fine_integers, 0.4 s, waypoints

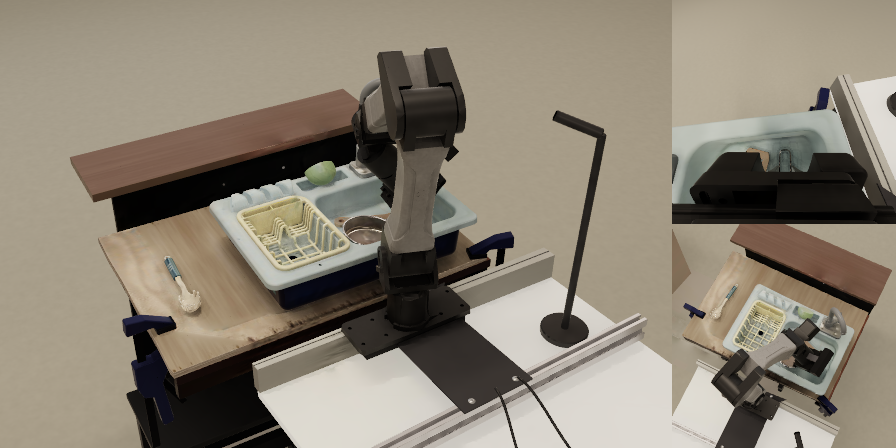R 194 -144 49, -5 -65 -76, -99 13 -4, 17. Camera -832 593 911, 72 -40 -57, -49 -87 0
19392,-14379,4860,16778,-19363,6609,1685

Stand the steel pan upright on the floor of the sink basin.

18760,-14906,5340,16326,-19237,6391,0
